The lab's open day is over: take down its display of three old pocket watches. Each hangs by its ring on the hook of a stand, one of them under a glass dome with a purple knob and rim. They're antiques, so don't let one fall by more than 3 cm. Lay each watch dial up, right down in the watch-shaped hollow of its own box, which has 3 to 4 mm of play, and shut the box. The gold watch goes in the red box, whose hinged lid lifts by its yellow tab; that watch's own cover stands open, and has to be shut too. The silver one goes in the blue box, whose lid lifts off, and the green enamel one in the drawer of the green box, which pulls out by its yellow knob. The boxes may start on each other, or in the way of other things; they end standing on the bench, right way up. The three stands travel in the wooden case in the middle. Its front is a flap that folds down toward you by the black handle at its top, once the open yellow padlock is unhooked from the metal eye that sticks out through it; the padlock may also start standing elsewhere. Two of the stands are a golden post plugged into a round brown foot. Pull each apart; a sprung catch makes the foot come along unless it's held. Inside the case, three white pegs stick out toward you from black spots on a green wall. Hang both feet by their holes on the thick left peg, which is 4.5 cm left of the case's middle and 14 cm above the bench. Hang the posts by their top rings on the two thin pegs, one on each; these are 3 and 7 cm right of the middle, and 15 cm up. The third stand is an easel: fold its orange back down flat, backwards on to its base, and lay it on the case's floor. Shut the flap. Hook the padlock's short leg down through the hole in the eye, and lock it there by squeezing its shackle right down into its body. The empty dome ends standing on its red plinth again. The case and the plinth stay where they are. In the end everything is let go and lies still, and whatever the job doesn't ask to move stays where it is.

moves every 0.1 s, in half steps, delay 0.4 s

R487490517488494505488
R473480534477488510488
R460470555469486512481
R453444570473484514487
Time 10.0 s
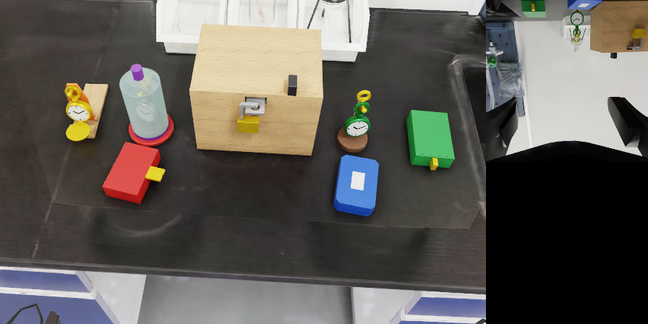C556 R575652294499507600400497499089 L428659303508523597402487512089

R450446580477486512482
R448456586479488512487
R460464573487492509493
R464470575490494507489
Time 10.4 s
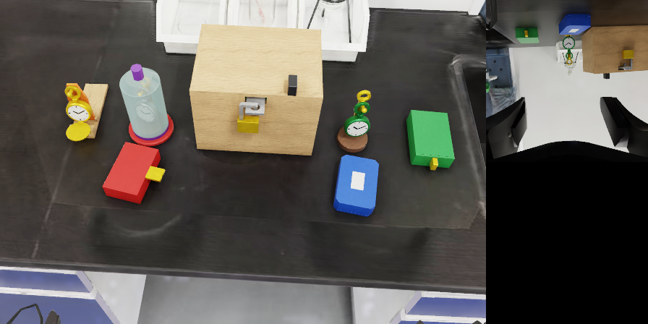C556 R571656298492526596400493494070 L428659303508523597402487512089

R464474581490496507489
R464474585492496505494
R475476592496500504493
R483478596498502502493
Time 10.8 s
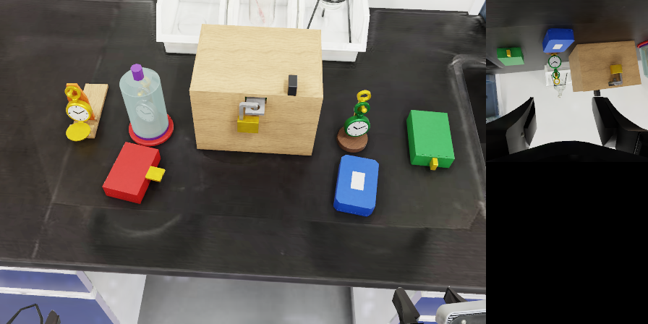C556 R564655310485544589401486490050 L428659303508523597402487512089

R490478601500504500500
R492474579
R506468578508504499500
R518470583510506497500
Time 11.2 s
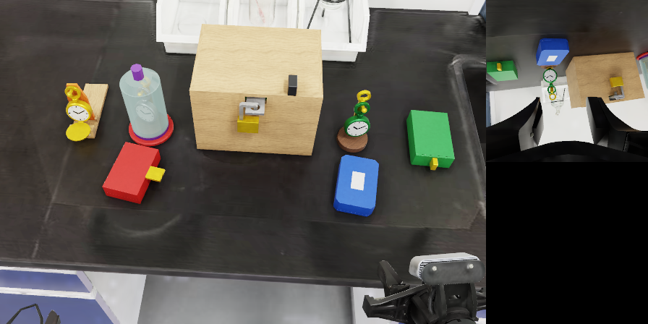C556 R560660322484555582402485491039 L428659303508523597402487512089

R525472596510508495500
R520464579514504495500
R528464576514504495500
R536464579515504493500
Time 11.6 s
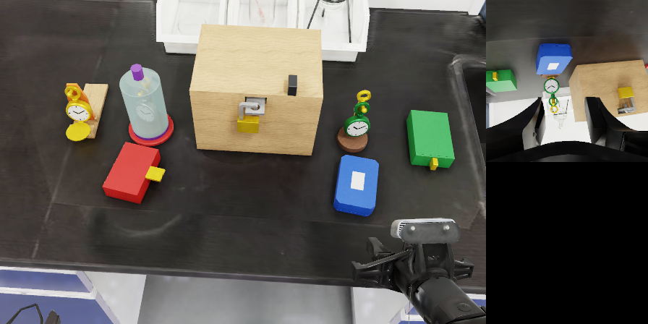C556 R559663331486559579401485494038 L428659303508523597402487512089

R545466589515506491500
R534458572515504493500
R537460569516504495500
R544464573516504495500
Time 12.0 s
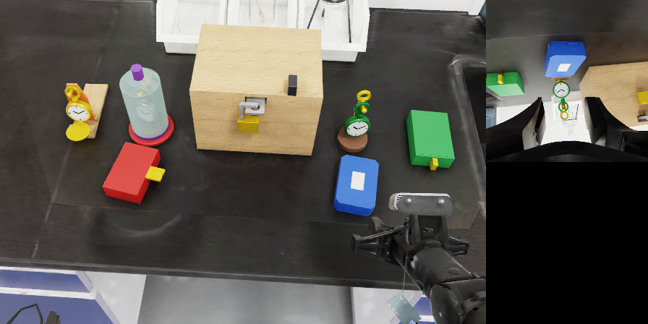C556 R563668341491562578401487499038 L428659303508523597402487512089

R552468582517506493500
R539460567518504495500
R541460565517502493500
R547462569517502493500
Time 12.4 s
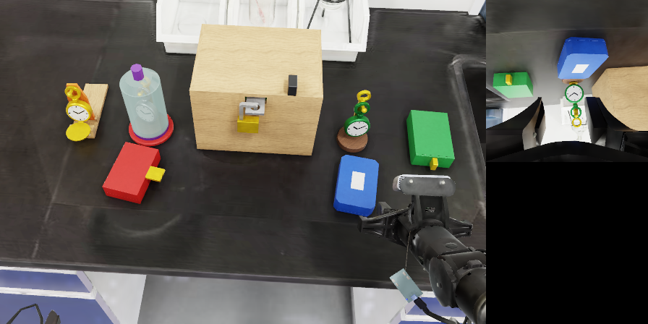C556 R570674352497564577400491503038 L428659303508523597402487512089

R556468576517504491500
R545456563517504493500
R545458561517502493500
R551460562517504493500
